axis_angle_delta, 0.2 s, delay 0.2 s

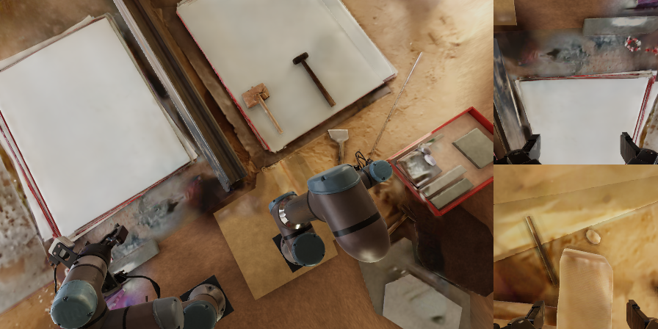R 85 -567 63, -6 2 -100, 93 -36 -6, 87. L 373 282 518, 48 1 -88, 0 100 1, 87. Camera 196 -87 1408, 16 -9 -98, -52 -86 0

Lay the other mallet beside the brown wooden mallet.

right position: 0.1 0.0 -2.5; rotation: 0.63 0.54 -0.56 0.2; gripper: 8.8
